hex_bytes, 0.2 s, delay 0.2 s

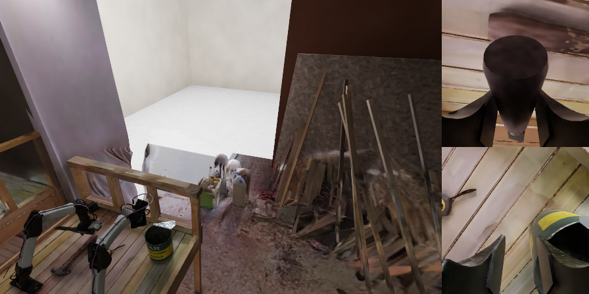R -531 1124 1073, -23 75 62, 94 2 33, 40. L -969 1266 1152, 0 100 2, -14 2 -99, 42. Camera 1363, 0 45 89, 100 0 0

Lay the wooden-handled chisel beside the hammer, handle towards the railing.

7CE7648D47F57349B68B57147EC8108337F3620FFF
